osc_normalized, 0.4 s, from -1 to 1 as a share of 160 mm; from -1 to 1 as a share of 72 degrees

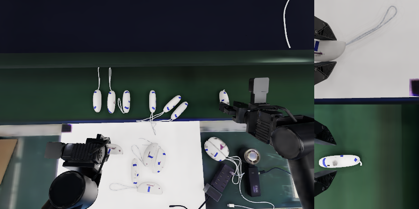R 303 -296 55, 41 2 -91, 1 -100 -2, 50. L 134 208 32, 0 0 -100, 100 -7 0, 41. Camera 165 19 752, 20 -3 -98, -2 -100 2

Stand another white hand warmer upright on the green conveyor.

[-0.206, 0.463, 0.198, 0.186, 0.037, 0.098, -0.02, 0.135, -0.274, 0.302, -0.068, -0.106, -0.160, 0.42]
